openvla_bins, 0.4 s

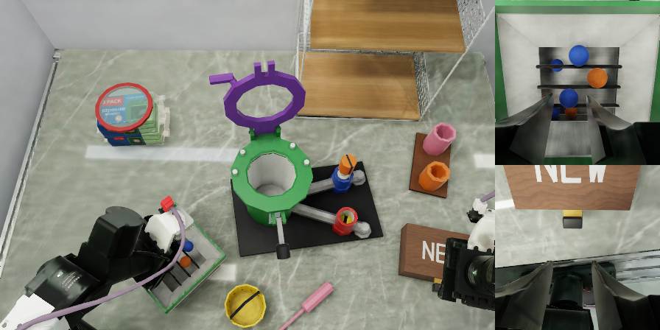R 367 223 726, 8 20 98, 98 17 -11, 44. L -160 177 798, 46 -5 89, 69 64 -33, 35. Camera 869, -3 -43 -90

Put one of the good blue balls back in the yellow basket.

128 128 128 128 128 128 133 128 130 131 126 127 129 107
